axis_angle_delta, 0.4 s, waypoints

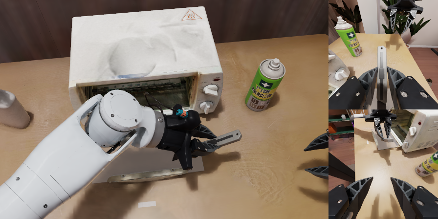R 378 -320 141, 20 64 -74, 96 -30 0, 44. L 451 -120 119, 0 -83 -56, -100 -2 3, 23. Camera 176 18 745, 51 -6 -86, -11 -99 0

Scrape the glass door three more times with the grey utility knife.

right position: 0.0 0.0 0.0; gripper: 4.4
left position: 0.1 -6.1 -0.6; rotation: -0.96 -0.26 -0.09 1.3; gripper: 0.0
